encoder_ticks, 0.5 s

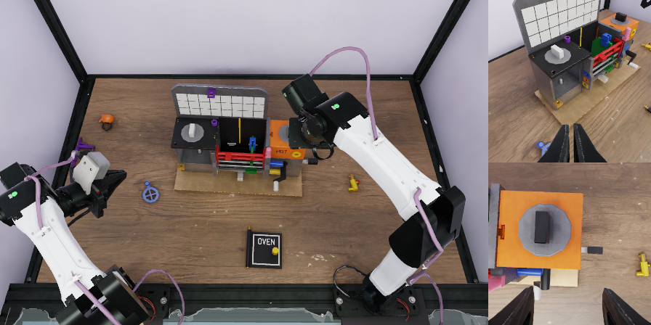R joints 32 96 97 -69 15 30, 337 -129 234, 45 -3 -89, -1 -100 3, 47. L joints 41 59 58 -81 67 80, 213 288 267, 66 -65 -38, -70 -72 0, 3. Camera -178 25 979, 51 -1 -86, 0 -100 1
2416,3135,3149,1261,2219,2395,47,2514,2717,2709,1131,2811,2961,3

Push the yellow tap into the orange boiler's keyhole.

2298,2935,2843,1465,2106,2273,52,2514,2717,2709,1131,2811,2961,2
